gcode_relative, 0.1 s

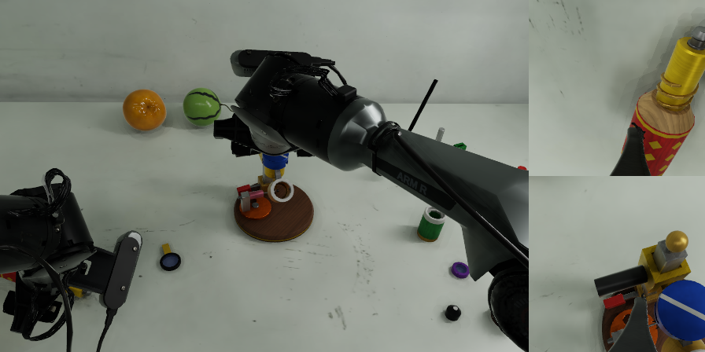R 501 4 153, 67 -3 -74, -5 -100 0, 54. L 346 289 57, 37 40 -84, -93 17 -33, 60. Camera 18 28 527, 74 -2 -67, -1 -100 1

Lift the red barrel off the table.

T1 G91 G1 X0.0 Y0.0 Z0.0 A0.0 B0.0 C0.0 S54.4
T2 G91 G1 X0.6 Y1.7 Z1.7 A2.1 B0.2 C-0.6 S60.5
